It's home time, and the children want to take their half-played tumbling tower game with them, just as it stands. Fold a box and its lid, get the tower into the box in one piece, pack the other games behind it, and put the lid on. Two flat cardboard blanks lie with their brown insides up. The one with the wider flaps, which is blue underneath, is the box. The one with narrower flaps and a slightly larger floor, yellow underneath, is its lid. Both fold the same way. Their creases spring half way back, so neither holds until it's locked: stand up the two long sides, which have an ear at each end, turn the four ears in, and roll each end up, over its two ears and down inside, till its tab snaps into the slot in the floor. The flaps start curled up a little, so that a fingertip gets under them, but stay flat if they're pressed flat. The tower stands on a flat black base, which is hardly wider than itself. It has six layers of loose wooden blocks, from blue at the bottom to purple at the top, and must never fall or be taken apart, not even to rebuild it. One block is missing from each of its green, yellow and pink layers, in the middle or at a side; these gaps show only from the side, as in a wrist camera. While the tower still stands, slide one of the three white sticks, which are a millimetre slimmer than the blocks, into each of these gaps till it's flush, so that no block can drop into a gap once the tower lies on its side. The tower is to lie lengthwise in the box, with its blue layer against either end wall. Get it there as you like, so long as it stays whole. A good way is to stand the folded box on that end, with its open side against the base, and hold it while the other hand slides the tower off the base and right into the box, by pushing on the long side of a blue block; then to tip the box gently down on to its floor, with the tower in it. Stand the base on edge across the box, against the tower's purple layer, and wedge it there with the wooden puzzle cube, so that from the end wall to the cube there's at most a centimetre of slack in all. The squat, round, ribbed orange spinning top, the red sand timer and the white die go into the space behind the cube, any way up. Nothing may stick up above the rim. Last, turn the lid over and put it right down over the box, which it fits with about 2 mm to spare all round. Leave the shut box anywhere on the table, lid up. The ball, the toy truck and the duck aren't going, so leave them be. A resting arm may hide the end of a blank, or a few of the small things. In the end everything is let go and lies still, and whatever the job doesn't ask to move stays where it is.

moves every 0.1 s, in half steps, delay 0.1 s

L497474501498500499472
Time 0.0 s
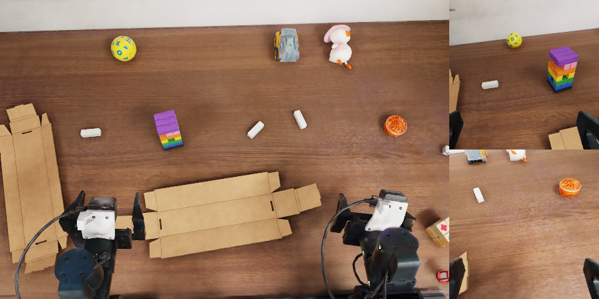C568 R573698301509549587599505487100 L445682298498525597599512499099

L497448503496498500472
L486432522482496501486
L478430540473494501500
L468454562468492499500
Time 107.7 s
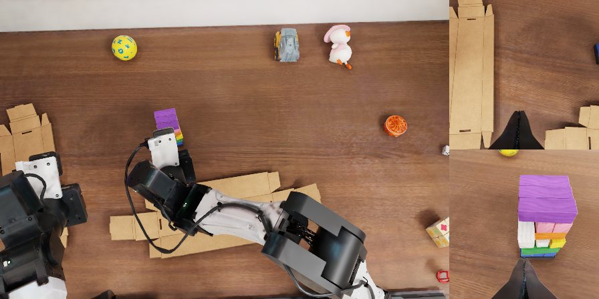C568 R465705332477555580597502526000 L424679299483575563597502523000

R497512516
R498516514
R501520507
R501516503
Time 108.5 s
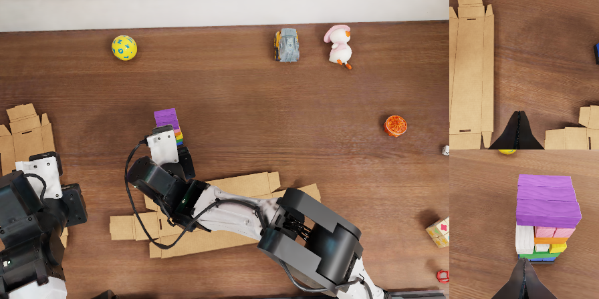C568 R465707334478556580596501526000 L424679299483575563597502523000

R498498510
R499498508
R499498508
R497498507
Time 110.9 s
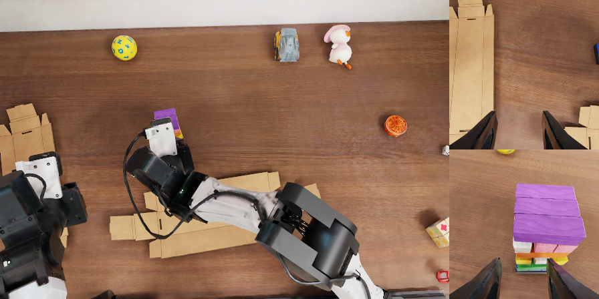C568 R465708336480559578596498527044 L424679299483575563597502523044

R554464482481466463540 L500500500500500500523
R555462498477456457531 L500500500500500500507
R565464511471448457516 L520508513491520505500
R559456511466440463506 L542518528483540510500
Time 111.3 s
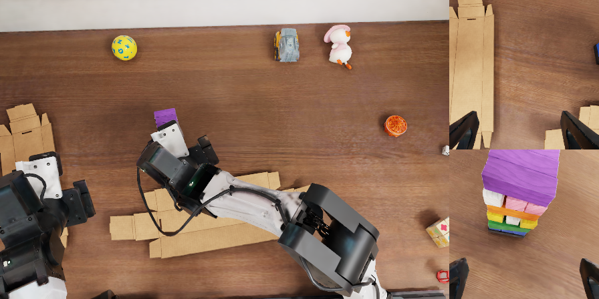C568 R477710332487575565588479542096 L424679299484576563597502522071

R555444498464434473500 L561524536477558516500
R553440489462430481500 L564520539478564521500
R555448474460426491500 L567516536479570523500
R558458467457422498500 L571516536481574524500
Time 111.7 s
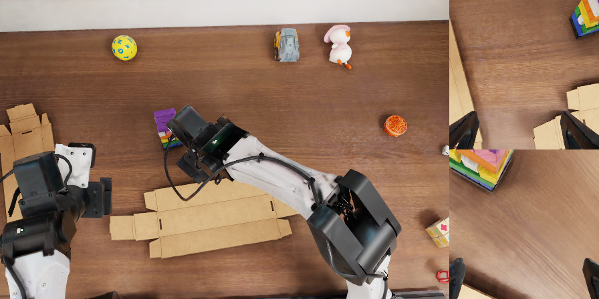C568 R494708332493593535564477573099 L437686305499585553599509487071

R558466453454422510500 L576522531481576524500
R554470447454420521500 L577524528482576525500
R546476442457422538500 L580526522485578524500
R538480438458426551500 L581528519485578524500
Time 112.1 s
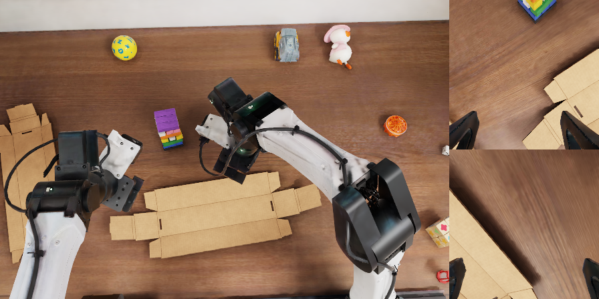C568 R508708326488599504540501592099 L449692309508591542586514452071

R533480436463432564500 L583532511485578524500
R529486430466438572500 L584534507486580522500
R518488434475450576500 L583536500486578522500
R510488443482460575500 L582538497487578520500
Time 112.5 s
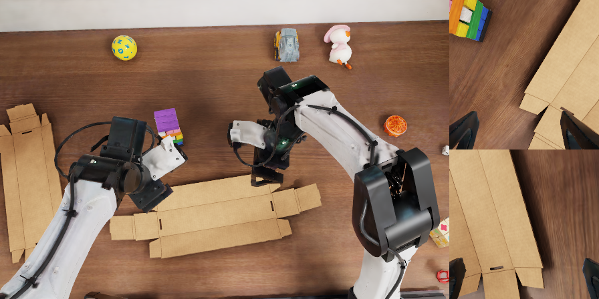C568 R517707318465591477510528595099 L464699309512596527557515419071

R495506456488472556500 L573536493490570517500
R486526468494482539500 L565534492491564516500
R484526473497488523500 L540534498496542509500
R489514475494494513500 L519536506500524504500
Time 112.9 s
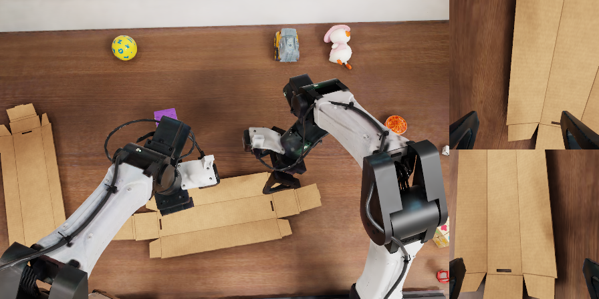C568 R518708314449579467490533594099 L476706306511598514523511403071

R492504479495498511500 L505524509504510502500
R493504482494498508500 L499520497498506504500
R496504481493500506500 L497516492497504503500
R494504484496500505500 L499514493
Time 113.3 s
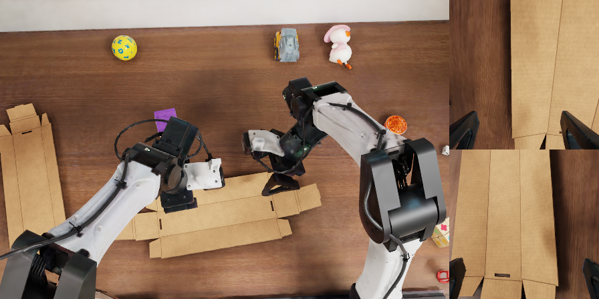C568 R518709314447578466487532594099 L477708308511598516517514402071

R496504485496500505500 L501512494
R498500490 L501512494
R498498495 L500510496
L500508496
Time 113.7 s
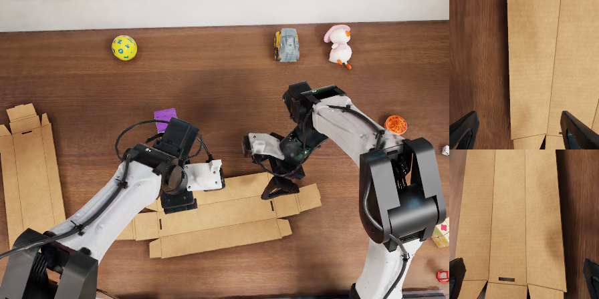C568 R517710312445576464487534593099 L477709308511598515516513402071

hold
hold
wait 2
L501516498
L501532498
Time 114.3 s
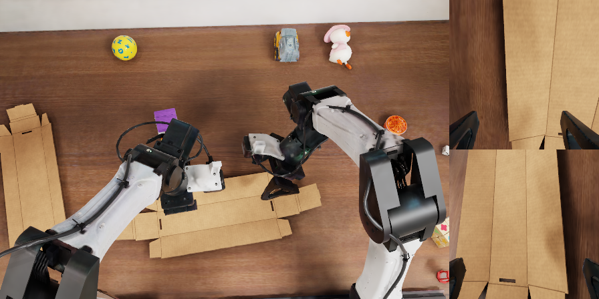C568 R517710312445575464486534593099 L477711308511598515516514402071

L501546494
L499548493
R486504496488500497500 L501544494
R473512492476498494500 L500540496
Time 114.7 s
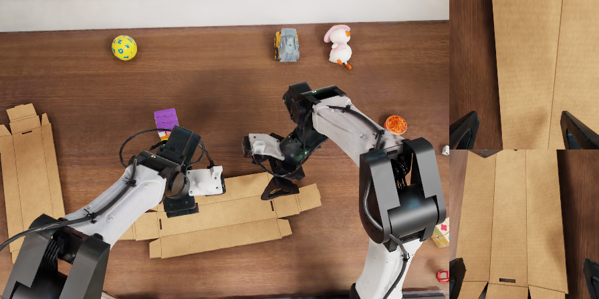C568 R517710311445575464486534593099 L478718307511598515515513402071

R468526494472500494500 L495532487495500502500
R464536497476500496500 L489526480491500505500
R474524499482502496500 L490518483492500503500
R481518503487502499500 L487524475489498506500
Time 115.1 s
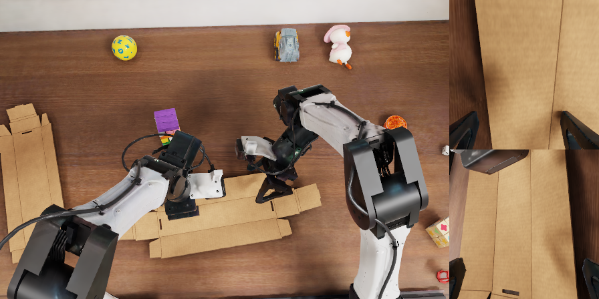C568 R514714309447572455486546588099 L478722307511598515515513402071

R485518504494502499500 L485528469486498507500
R486520502 L482532466486498507500
R488518503 L482532466486500507500
R489512500495500498500 L480536461483500508500
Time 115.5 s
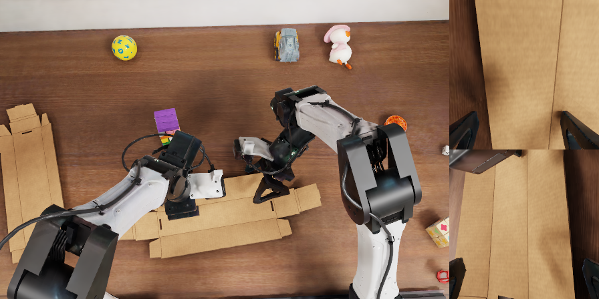C568 R513716310447571454487547587099 L478722307511598515515513402071

R491510500495500498500 L477540457483500510500
R491510500 L476542455480498511500
R491508500 L475544452480498511500
R491508500 L475544452480498511500
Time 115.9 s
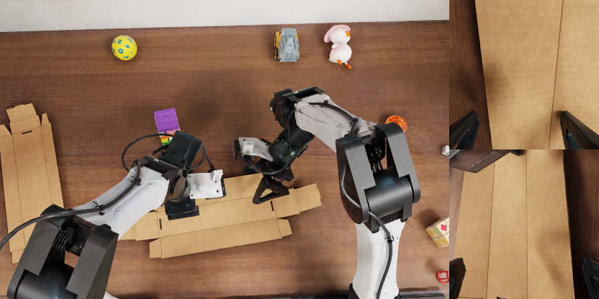C568 R513717310447571453487548587099 L478722307511598515515513402071

R490504502 L475544452480500511500
R494500504 L475544454480500511500
R497498503 L475544454480500511500
L475544452480498511500
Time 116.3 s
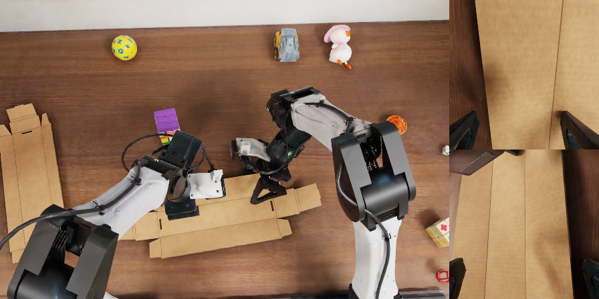C568 R512718310448571452487549586099 L478722307511598515515513402071

L475544452480498511500
L475544452480498511500
L475544452480500511500
L475544454480500511500
R501500494 L473550448477498512500
R503500488 L468556444476498514500
R503500484 L467554446476498514500
R505500478 L468552449476498514500
R505500474 L467552450478498514500
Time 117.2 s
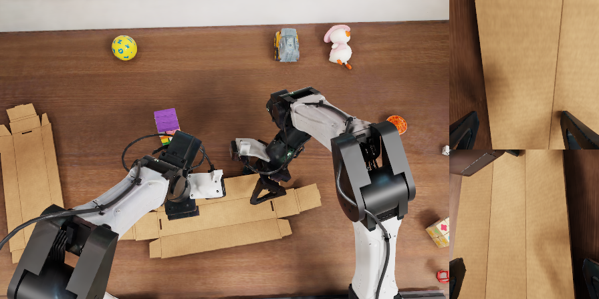C568 R512718309448570452487550586099 L478722307511598515515513402071

R504496476 L468550453479498513500
R508492477 L467550455479496513500
R507486479 L469550456481496513500
R507484484 L469548458481496513500
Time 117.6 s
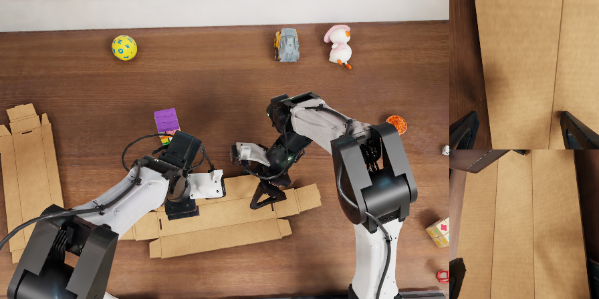C568 R512719306447569451487551585099 L478722307511598514515513402071

R506480485 L468548459481496513500
R508478486 L468548459481496513500
R509476484 L468548459481496513500
R509476484 L468548459481496513500
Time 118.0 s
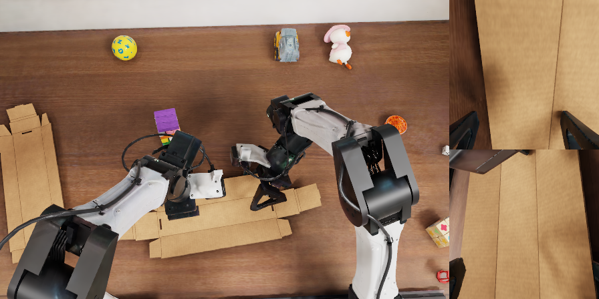C568 R512718306447569451488551585099 L478722307511598514515513402071

R508478482 L468548459481496513500
R508478482 L468548459481498513500
R509478480 L470548460481498513500
R510478478 L470548460481498513500
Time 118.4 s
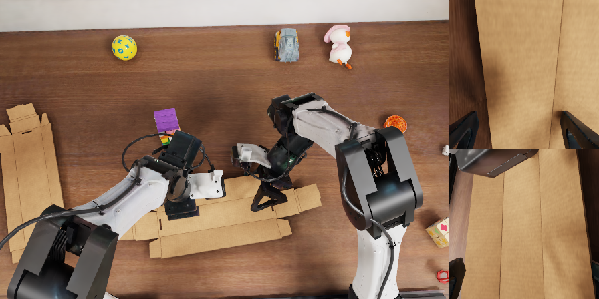C568 R512716305447569452488550586099 L478722307511598515515513402071

R509476475 L470548460481496513500
R509478475 L470548460481496513500
R510478474 L470548460481496513500
R510480474 L468548459481498513500
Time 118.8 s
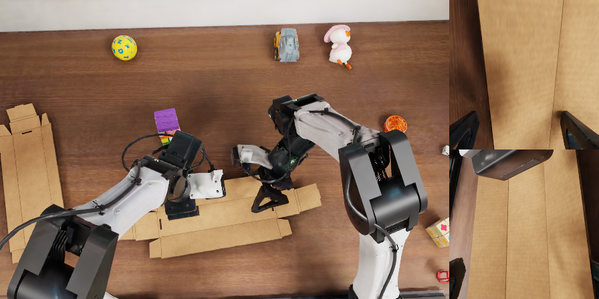C568 R512714304447570452487550586099 L478722307511598515515513402071

R510480472 L468548459481496513500
R510482472 L468548459481496513500
R509484469 L470548460481496513500
R509488469503498499500 L470548460481498513500
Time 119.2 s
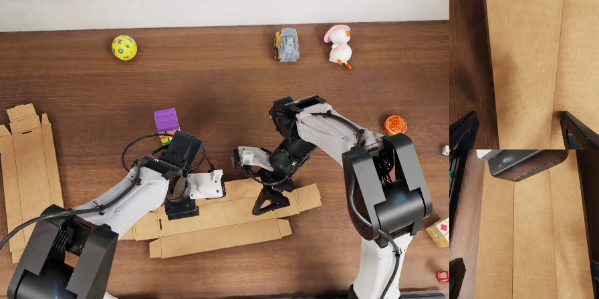C568 R513713302447570452487549586099 L478722307511598514515513402071

R509490471504498500500 L470548460481498513500
R510494474509500500500 L468548459481498513500
R510494474511500500500 L470548460481496513500
R509492475507500499500 L470548460481496513500
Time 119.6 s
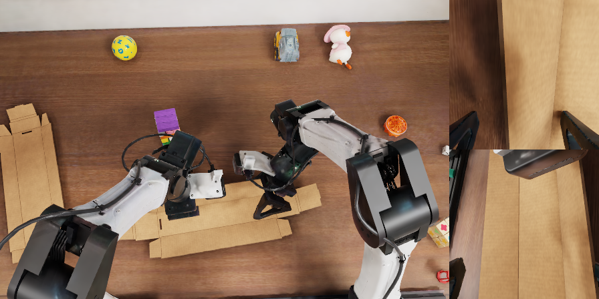C568 R513713300446571454487547587099 L478722307511598514515513402071

R509492480 L470548460481496513500
R507494484 L468548459481498513500
R507494484 L468548459481498513500
R507494484 L468548459481496513500
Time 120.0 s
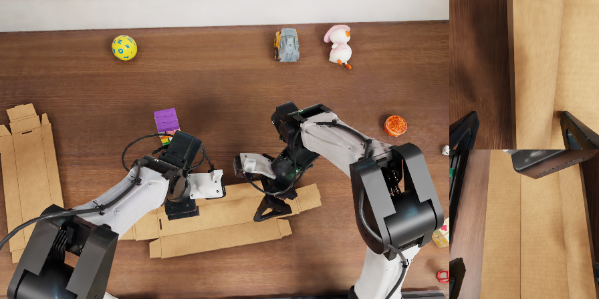C568 R513712299446571455487546588099 L478722307511598514515513402071

R507494484 L470548460481496513500
R506496487 L470548460481498513500
R505498494 L470548460481498513500
R503500497 L470548460481498513500
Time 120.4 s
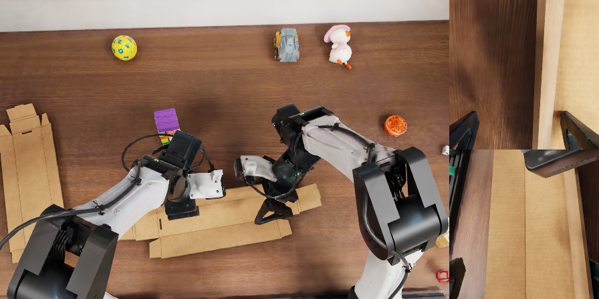C568 R513712298446572456487545588099 L478722307511598514515513402071

L470548460481496513500
L470548460481496513500
L470548460481496513500
L468548459481498513500
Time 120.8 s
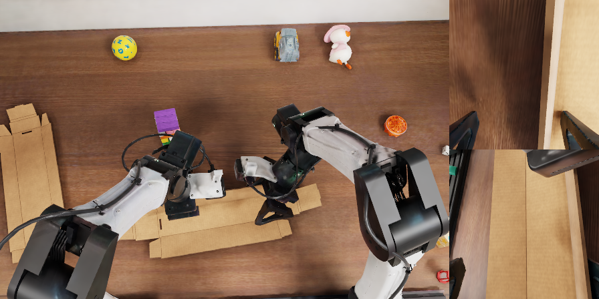C568 R514711297446572456487545588099 L478722307511598514515513402071

L473548448479498513492
L475546438477498512492
L475546438477498512484
L475544438477498512484
L477544437475498511484
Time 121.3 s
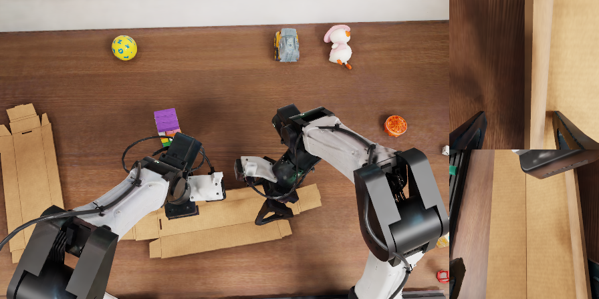C568 R514711297446572456487545589099 L478722305512599512515510402054

L476542441477498512484
L478540440477498512484
L478540442478498510484
L478538442480496511484
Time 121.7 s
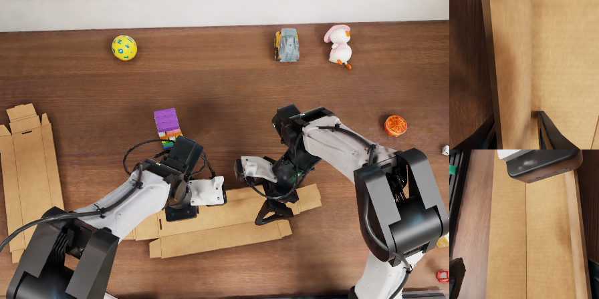C568 R514711297446572456487545589099 L479723302512599509514507401029

L477538448480496511484
L476538455482496512487
R498498505 L476536461484496511490
R496496505 L474536464486498511493
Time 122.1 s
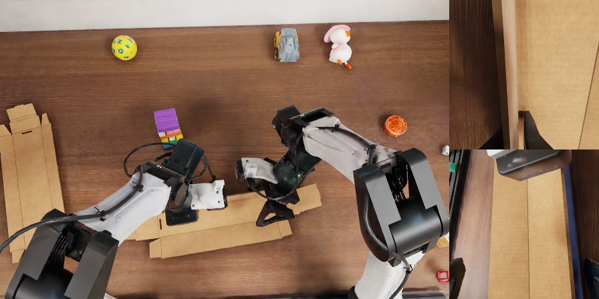C568 R514712297448572455488546588099 L479723299512599507514505401005

R496496505 L472534459484498512500
R496496505 L472532459484498512500
R496496505 L475530463484498511500
R496496505 L477530463484498511499
R496496505 L477530463484498511499
R496496505 L477530463484498511499
R496498505 L477530463484498511499
R496498505 L475530463484498511499
R496498505 L475532463484498511499
R498498505 L477530463484498511499
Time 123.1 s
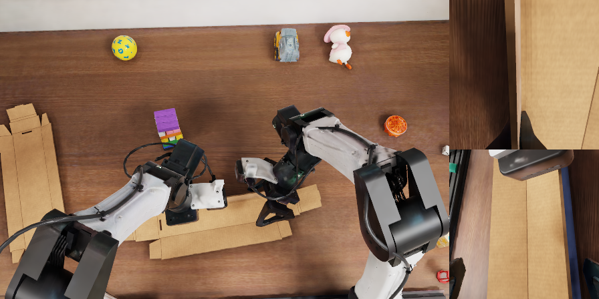C568 R514712297447572455488546588099 L479723299512599507515505401002

R498498504 L477530463484498511499
R498498504 L477530463484498511499
L477532463484498511499
L477532463484498511499
R501496503514500502500 L481520474490498509499
R502494501524500504500 L487510485493498506499
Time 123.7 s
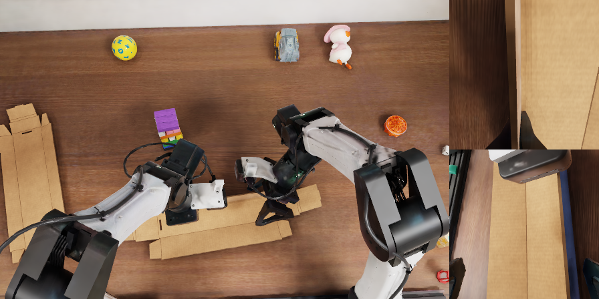C568 R514712298446572456487544589099 L479723299512599507515505401002

R507490490533500504500 L490502493497498503499
R512496477535500500500 L496492505501498498499
R517502472536500498500 L496492505
R519508471535502496500 L494492504
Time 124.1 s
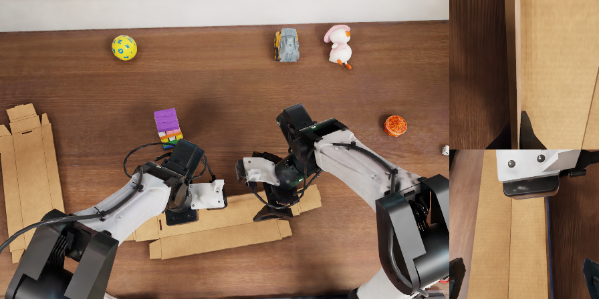C568 R512707300440576475484519597099 L479723299512599507515505401002

R522512470533502495500 L494492513
R520516470534504493500 L495492522
R522518466536506494500 L495492522
R521522463536506494500 L495492522
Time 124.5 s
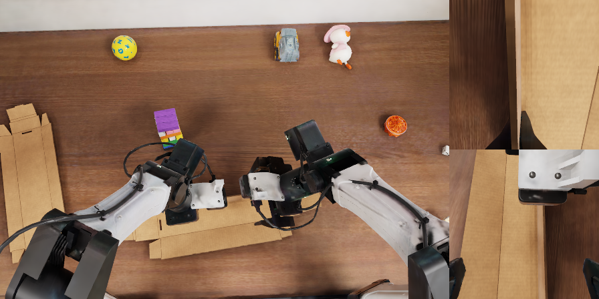C568 R512704299436577496483491598099 L479723300512599506515505401002

R524528460533508495500 L494492519
R522536460533508495500 L495492517
R524544460533510495500 L495492517
R523548462531510494500 L495492517
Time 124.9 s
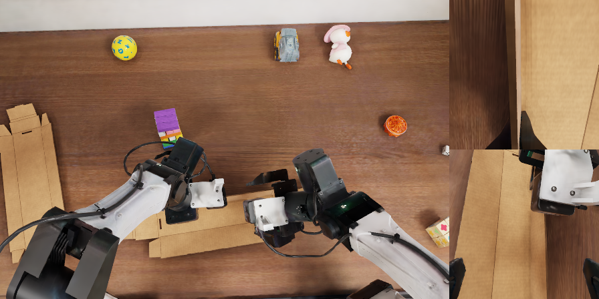C568 R512703295431571517485463592099 L479723300512599506514504401002

R526552470522512490500 L493502506498498504499
R525550478514512489500 L492510494496500505499
R524548486507512490500 L490514487495500506499
R522542490502512490500 L491514485495500506499
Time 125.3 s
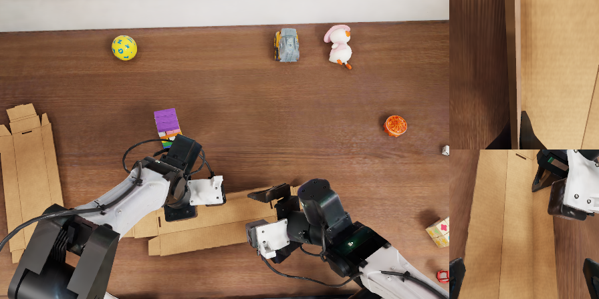C568 R513705291430565530486446583099 L478723301512599506515504401002

R521538492496510489500 L489518480492500508499
R520534494496510489500 L486522476490500509499
R518532495493508490500 L485526474490500509499
R518532495493508490500 L484530471489500510499
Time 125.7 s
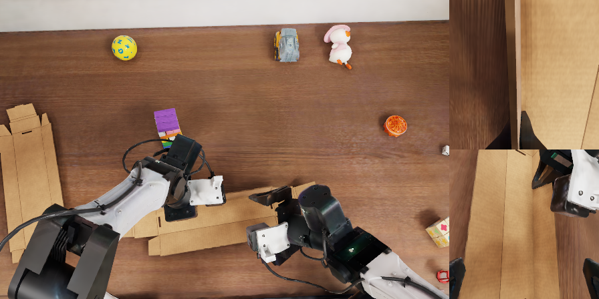C568 R513705291431565532487445583099 L478723301512599506515504401002

R516532494493508490500 L482534466486500511499
R514528493494506493500 L481536463486500511499
R511520496495504496500 L480534465486498511499
R505510498 L479534462485498513499
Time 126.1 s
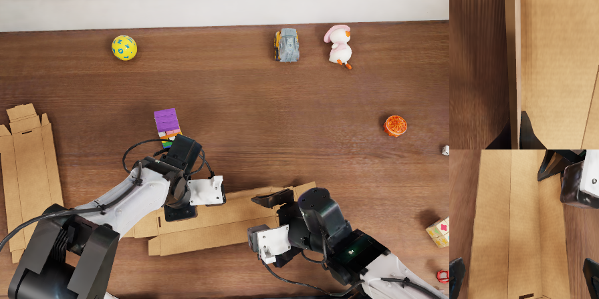C568 R515709290433567532487447584099 L478723301512599506515504401002

L479534462486500511499
L480534465486500511499
L479534464486498511499
L479534464486498511499
L479536464486500511499
L479534462486500511499
R500510500 L478538455484500512499
R500520500 L478540451483500514499
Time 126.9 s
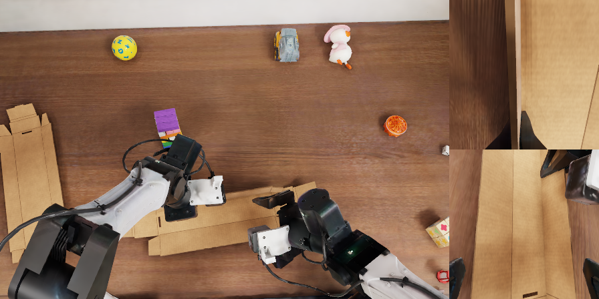C568 R515709290434568532488448584099 L478723301512599506515504401002

R501520498 L478540451483500514499
R502518496 L475540452483498514499
R499514497 L475540452483498514499
R499518497 L476540455484498512499
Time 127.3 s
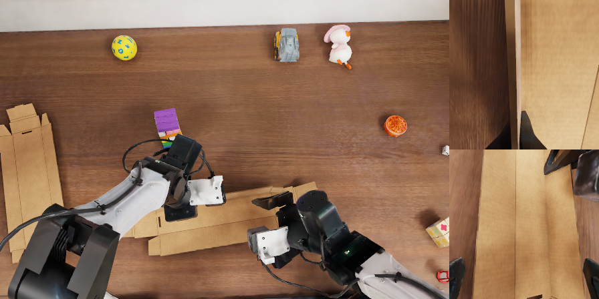C568 R515713290434568532488448584099 L478723301512599506515504401002

R501514498 L476540455484498512499
R501514498 L477540453483498514499
R500512500 L475540452483498514499
R500514500 L476540455484498512499
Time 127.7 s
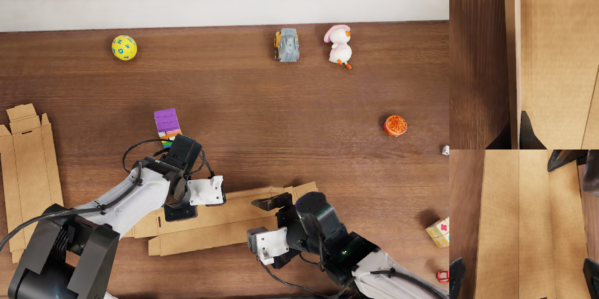C568 R515715290434568532488448584099 L478723301512599506515504401002

R501510498 L476540455484498512499
R501504498 L475540452483498514499
L475540452483498514499
L475540452483498514499
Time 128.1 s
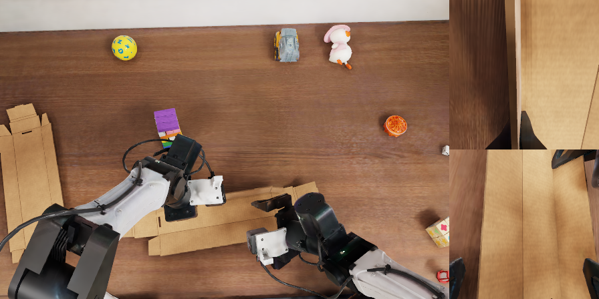C568 R515717290434568532488448585099 L478723301512599506515504401002

L477540453484498512499
L476540455484498512499
L475540452483498514499
L475540452483498514499
R499498506 L473544448483498514499
R499498513 L471548443480498515499
R496498518 L469552438477498516499
R491494520 L467554435477498518499
R489490524 L468554433475500517499
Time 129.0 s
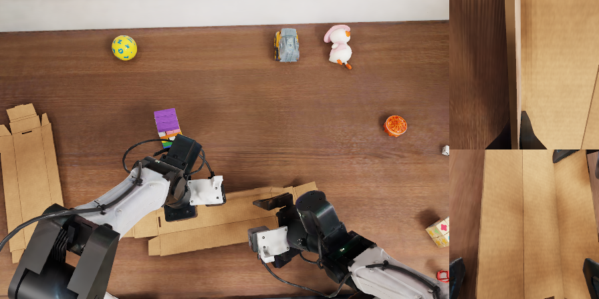C568 R516718291434569531488450586099 L478723301512599506515504401002

R490490526 L469554432475500517499
R491486525 L469554432475500517499
R492482523505500498500 L470554430476500515499
R493478521507500499500 L471554428474500515499
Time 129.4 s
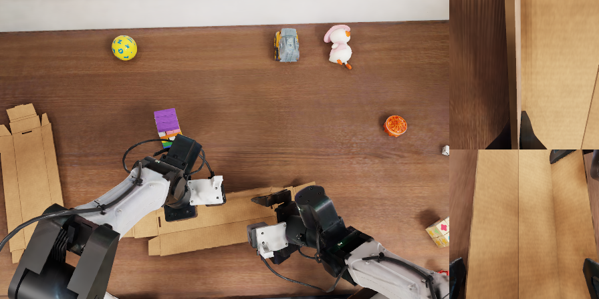C568 R515718292434569530488450586099 L478723301512599506515504401002

R494474524507502499500 L470556425473500516499
R493470525506502501500 L470556425473500516499
R491468529508502501500 L471554428474500515499
R491466531510502502500 L471554428474500515499
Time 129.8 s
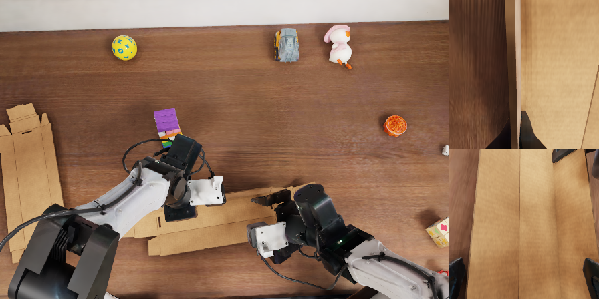C568 R516718292435570529487452586099 L478723301512599506515504401002

R490468528508500501500 L471554428474500515499
R490468526508500501500 L471554428474500515499
R490466528510500502500 L471554428474500515499
R490466528509500504500 L471554428474500515499
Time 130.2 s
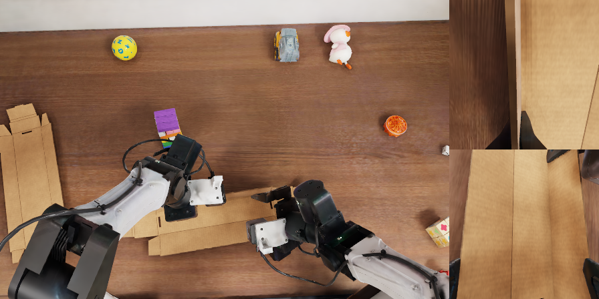C568 R515717294435570529486452586099 L478723301512599506515504401002

R490462533509500504500 L471554428474500515499
R489460535509500504500 L471554428474500515499
R488458536511500505500 L471552428474500515499
R486462536512502503500 L471552428474500515499
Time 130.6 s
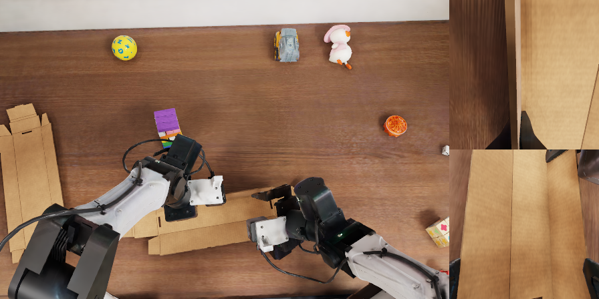C568 R516716294435571528486453587099 L478723301512599506515504401002

R487464534512502503500 L471552428474500515499
R488466532512502503500 L471554428474500515499
R489468530512502503500 L471554428474500515499
R489468530512502503500 L471554428474500515499
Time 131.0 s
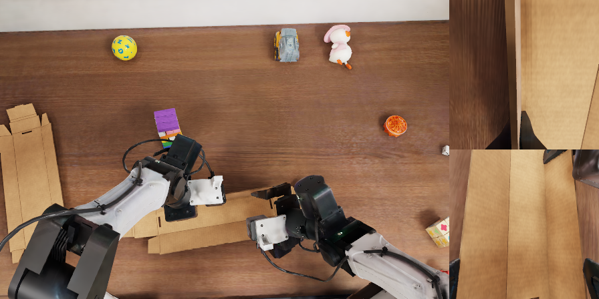C568 R515715295435571528486453587099 L478723301512599506515504401002

R489468530512502503500 L471554428474500515499
R490470526512502503500 L471552428474500515499
R496482518508502501500 L471552428474500515499
R500492509 L471552428474500515499
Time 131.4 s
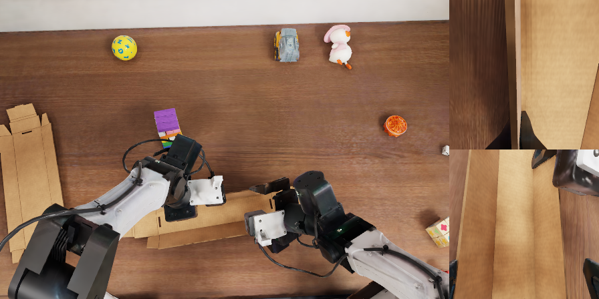C568 R514712297434569530487450586099 L478723301512599506515504401002

R500496504 L471554428474500515499
R500498504 L471554428474500515499
L471554428474500515499
L471554428474500515499
